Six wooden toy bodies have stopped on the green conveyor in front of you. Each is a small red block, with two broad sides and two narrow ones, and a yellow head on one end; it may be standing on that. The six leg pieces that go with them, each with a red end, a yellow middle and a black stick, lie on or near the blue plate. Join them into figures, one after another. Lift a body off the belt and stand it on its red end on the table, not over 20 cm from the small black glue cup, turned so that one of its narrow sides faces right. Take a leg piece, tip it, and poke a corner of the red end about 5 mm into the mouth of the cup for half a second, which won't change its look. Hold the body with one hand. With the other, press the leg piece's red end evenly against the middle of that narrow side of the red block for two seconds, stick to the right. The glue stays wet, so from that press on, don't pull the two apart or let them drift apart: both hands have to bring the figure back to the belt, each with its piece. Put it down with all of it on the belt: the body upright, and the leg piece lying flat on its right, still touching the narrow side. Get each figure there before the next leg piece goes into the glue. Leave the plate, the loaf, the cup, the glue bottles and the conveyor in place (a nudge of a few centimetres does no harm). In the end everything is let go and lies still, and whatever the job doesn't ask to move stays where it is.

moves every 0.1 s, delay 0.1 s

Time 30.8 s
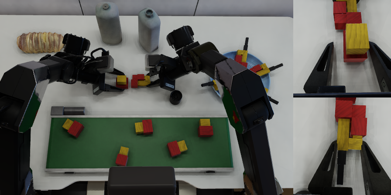C569 R504715345431573497495500600032 L484715344584554500501500400051

L501501499500500501460
L502501499500500500462
L502500499500500500473
L501500498500501500473
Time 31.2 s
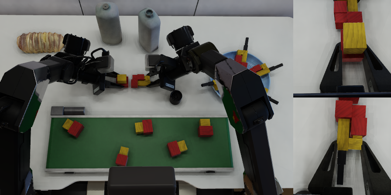C569 R504715345431573497495500600032 L485715345584554501501500400028

L501500498500501500473
R498500500
R496500500
R494500501
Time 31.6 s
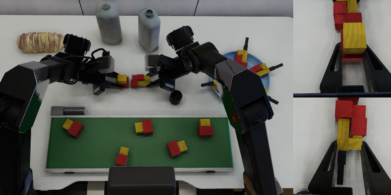C569 R503715344432573497496500600032 L485715344584554501501500400028

R494500501
R495500501
R496499501
R497499501
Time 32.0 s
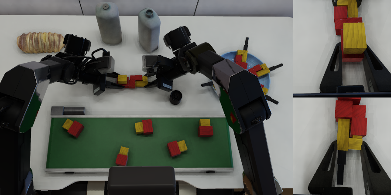C569 R502716344432573496496501600032 L485715344584554501501500400028

R497499501
R497499501
R497499501
R497499501
R498499501
R498499501
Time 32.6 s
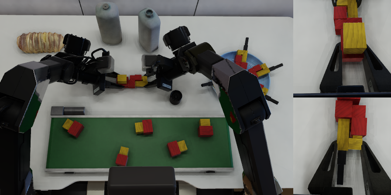C569 R502716345432573497496501600031 L485715344584554501501500400028

R498499501
hold
hold
hold
